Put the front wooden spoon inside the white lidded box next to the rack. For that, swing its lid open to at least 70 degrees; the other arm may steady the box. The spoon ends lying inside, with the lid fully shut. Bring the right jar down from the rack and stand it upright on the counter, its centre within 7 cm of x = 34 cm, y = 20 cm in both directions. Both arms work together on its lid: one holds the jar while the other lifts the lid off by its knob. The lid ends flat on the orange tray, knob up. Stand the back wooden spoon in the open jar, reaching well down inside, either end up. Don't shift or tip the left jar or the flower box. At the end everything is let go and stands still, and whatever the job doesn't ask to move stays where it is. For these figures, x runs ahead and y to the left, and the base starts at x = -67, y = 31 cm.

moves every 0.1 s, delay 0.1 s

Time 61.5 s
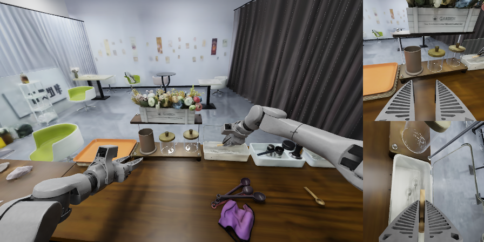C527 R559637431478582553509447584010e597571302 L444615378522544587597500475052e417606229 E500527

R499511502
R499509502
R499509501
R499509501
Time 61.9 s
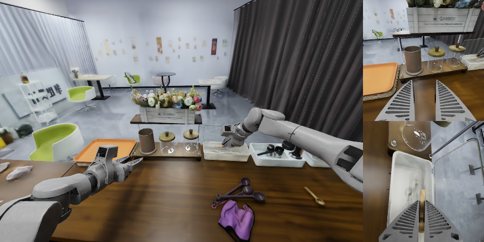C527 R559640431478582553509447584010e595572302 L444615378522544587597500475052e417606229 E500527

R499509501
R499508501
R499507501
R499507501
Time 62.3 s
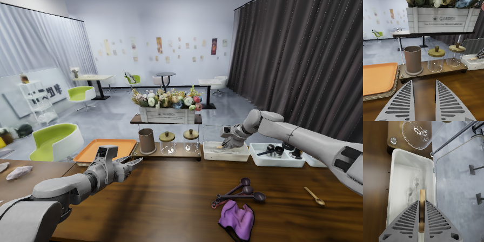C527 R559641432478582553509447584010e595572302 L444615378522544587597500475052e417606229 E500527

R499506501
R499506501
R500505501
R499505500
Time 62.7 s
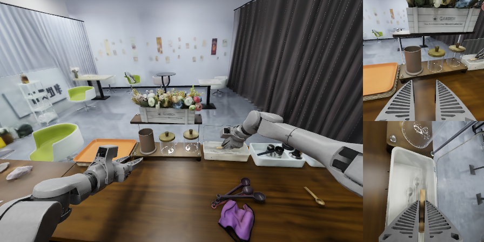C527 R559643432478582553509447585010e594573302 L444615378522544587597500475052e417606229 E500527

R499505500
R499506500
R500505501
R499505501
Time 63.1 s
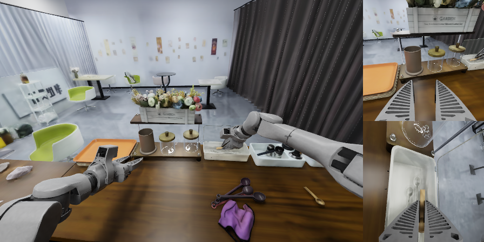C527 R559644432478582553509447585010e593573303 L444615378522544587597500475052e417606229 E500527

R499505501
R499504501
R499504500
R499505500
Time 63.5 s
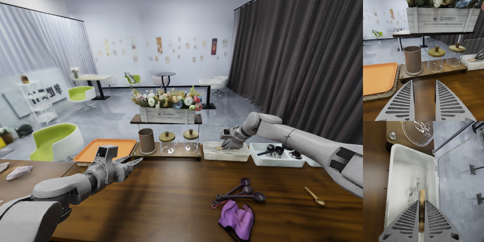C527 R559645433478582553509447585010e593573303 L444615378522544587597500475052e417606229 E500527

R499505500
R500505500
R499504500
R499503500
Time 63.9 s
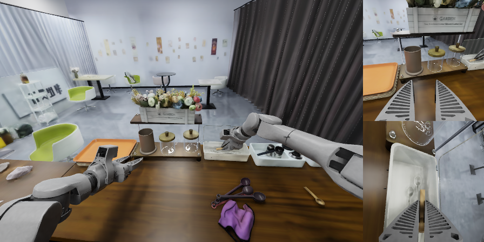C527 R559646433478582553509447584010e592573303 L444615378522544587597500475052e417606229 E500527

R499503500
R500503500
hold
hold
hold
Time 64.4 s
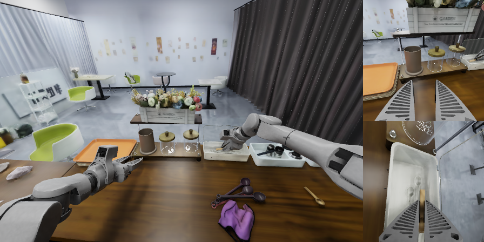C527 R559646433478582553509447584010e592574303 L444615378522544587597500475052e417606229 E500527

hold
R500500500501500500515
R500500500501500500515
R501500500500500500510
R501499501
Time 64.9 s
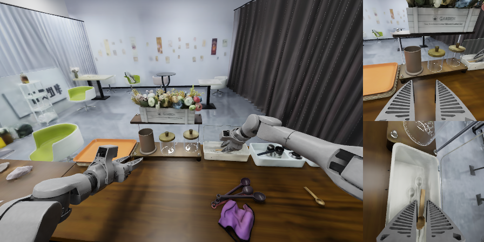C527 R559647433478582554509447584023e593574302 L444615378522544587597500475052e417606229 E500527

hold
R499498501
hold
R500481499
R500464496500500499500
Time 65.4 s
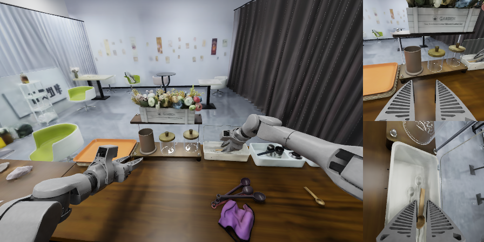C527 R558645432478582553508447585023e593572303 L444615378522544587597500475052e417606229 E500527

R503448499499503495500
R505442500498506491500
R504437504499507489500
R503436506499507488500
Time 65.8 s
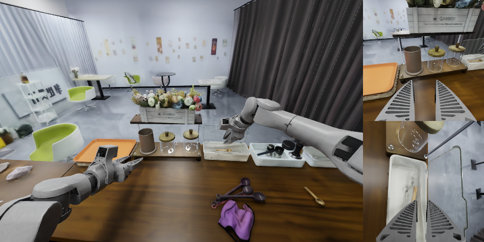C527 R561624431491585552508449586023e593564307 L444615378522544587597500475052e417606229 E500527

R502445508499506490500
R500453511499505492500
R501473513499503496500e486470516
R499485516e490477511
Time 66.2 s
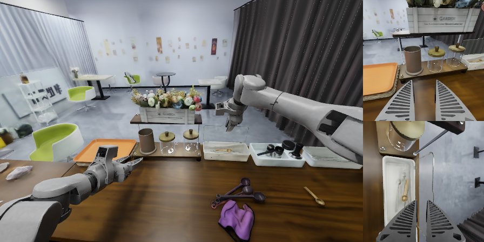C527 R561609433504587549507451587023e587554314 L444615378522544587597500475052e417606229 E500527

R502489514
R500499511
R499508511
R498513505
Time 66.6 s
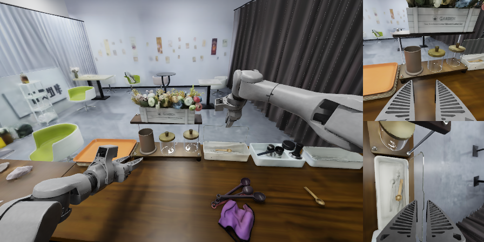C527 R563607439505586550508450586023e585550317 L444615378522544587597500475052e417606229 E500527

R497515499500500500500e505500499
R498514496e508499498
R501504495502500500500
R500504490
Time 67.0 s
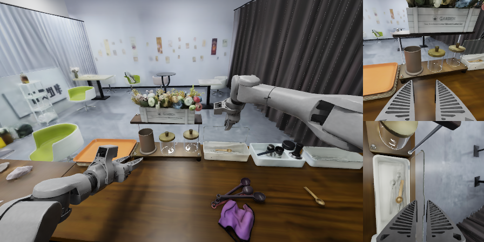C527 R562610438505586551507448585023e586550316 L444615378522544587597500475052e417606229 E500527

R500508488501500500500
R501507489502500500500
R501507487503500500500
R502506489e516500492
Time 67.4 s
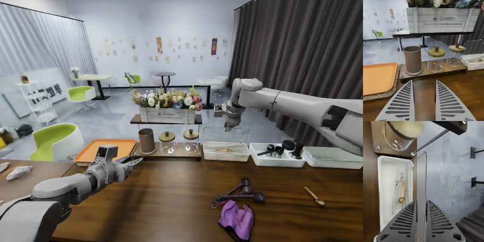C527 R561612434504584554507446584023e591552313 L444615378522544587597500475052e417606229 E500527

R502507488502500500500e515500492
R500503488503500500500
R500505489
R501507489502500500500
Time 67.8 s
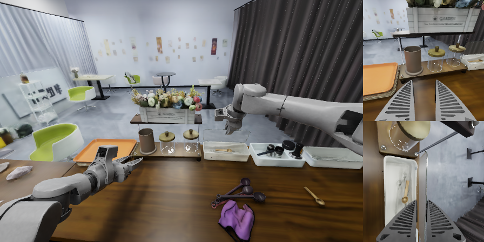C527 R561614429504582556506443582023e598553309 L444615378522544587597500475052e417606229 E500527

R501507488503499500500
R501508489502500500500
R502508490503500499500
R501508489504500499500
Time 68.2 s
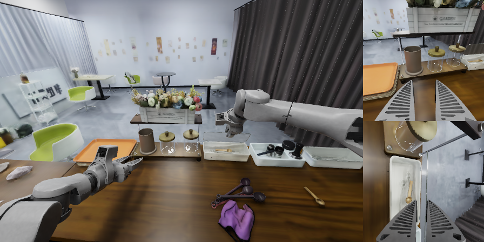C527 R560615426504580559505440580023e601555306 L444615378522544587597500475052e417606229 E500527

R501509489
R501510490502500500500
R501510490503499500500
R501511490
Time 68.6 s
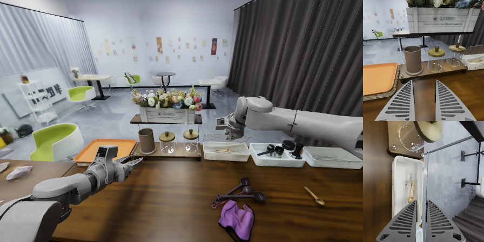C527 R560618421504577564504436577023e605558302 L444615378522544587597500475052e417606229 E500527

R502511491502500500500
R501510491504500500500
R501511491
R502513491502500500500
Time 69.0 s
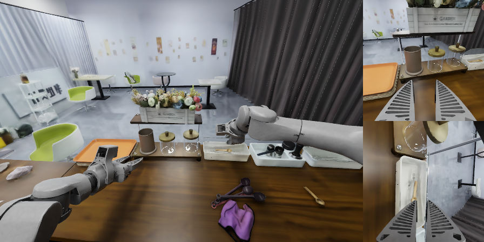C527 R559622418503575566503434575023e608562298 L444615378522544587597500475052e417606229 E500527

R501512492503499500500
R501513491
R502513493502500500500
R501513494504500500500
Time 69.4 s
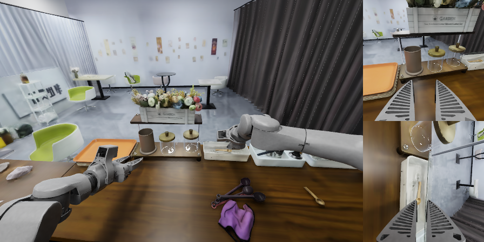C527 R559625416502573569503431573023e609564295 L444615378522544587597500475052e417606229 E500527

R501513493
R502514493501500500500
R502512495503500499500
R501513494
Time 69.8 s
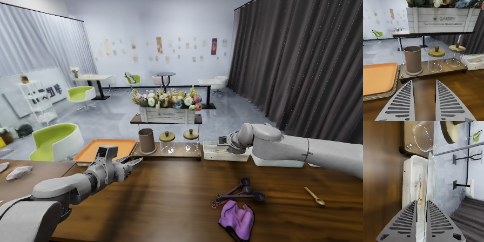C527 R559629414502569572502428569023e611568291 L444615378522544587597500475052e417606229 E500527

R501514494502499500500
R501514495e502511489
R500514495501499500500
R499513495501500500500
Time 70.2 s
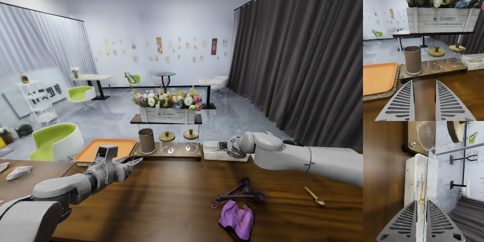C527 R560633412502567574501426567023e611571288 L444615378522544587597500475052e417606229 E500527

R499511496
R500509497501500500500
R500508498502499500500
R500507499
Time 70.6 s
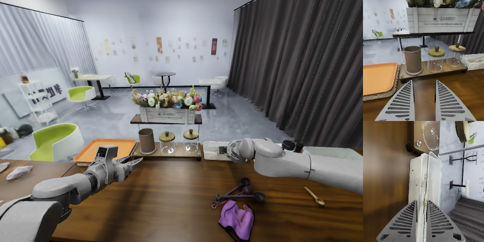C527 R560636412502565576501424565023e611573286 L444615378522544587597500475052e417606229 E500527

R500507498
R500506499
R501505500501500500500
R500505500
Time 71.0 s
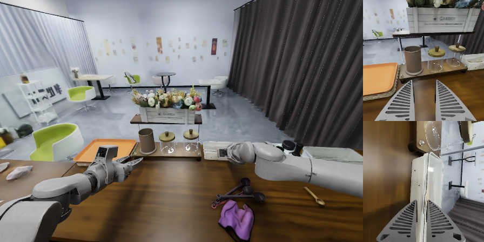C527 R560637411501565576501424565023e611574285 L444615378522544587597500475052e417606229 E500527

R500505499
R500504500
R500504500501500500500
R500504500e499506495
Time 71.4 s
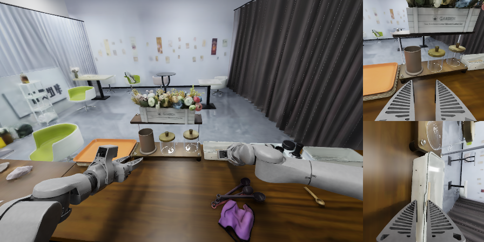C527 R560638411501564577501423564023e611575284 L444615378522544587597500475052e417606229 E500527

R500505499
R499508497
R499507498500499500500
R500505500
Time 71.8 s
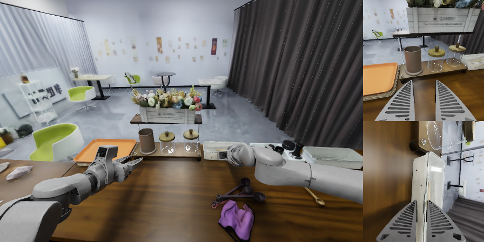C527 R559640411501564577500423564023e611577283 L444615378522544587597500475052e417606229 E500527

R501504500
R502504500
R501505500
R501506499501500500500
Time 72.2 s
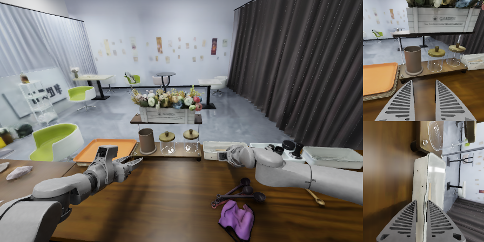C527 R559640411501563578500422563024e611577283 L444615378522544587597500475052e417606229 E500527

R501506498
R500505497
R500505497
R500505498
